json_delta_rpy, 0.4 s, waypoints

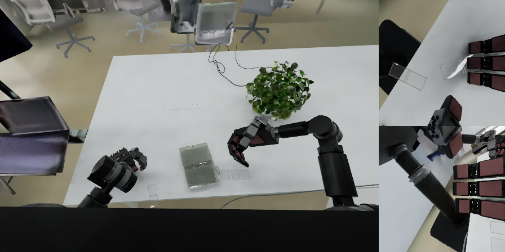R 439 -173 258, -6 99 13, -25 11 -96, 30, tips -24 93 159, -36 120 149, -40 142 127, -37 163 103. L 454 287 48, 62 -50 -60, 9 -71 69, 62, tips -25 -97 158, -19 -159 171, -24 -179 145, -25 -201 120. Base. Camera 110 -2 933, 57 3 -82, 1 -100 -2

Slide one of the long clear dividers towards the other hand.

{"right": {"position": {"x": 0.1, "y": 0.0, "z": 0.1}, "index": {"index_x": -0.1, "index_y": -0.1, "index_z": -0.1}, "middle": {"middle_x": -0.1, "middle_y": -0.3, "middle_z": -0.2}, "ring": {"ring_x": -0.2, "ring_y": -0.7, "ring_z": -0.5}}, "left": {"position": {"x": -16.8, "y": 12.0, "z": -0.7}, "rotation": {"roll": -0.1, "pitch": 0.3, "yaw": -6.6}, "grip": 0.50, "thumb": {"thumb_x": -0.3, "thumb_y": 0.2, "thumb_z": 0.2}, "index": {"index_x": -0.2, "index_y": -0.1, "index_z": 0.1}, "middle": {"middle_x": 0.6, "middle_y": 0.4, "middle_z": -0.4}, "ring": {"ring_x": -0.2, "ring_y": -0.1, "ring_z": 0.1}}, "base": {"forward": -0.1, "left": 0.1, "turn_left": 0.0}}
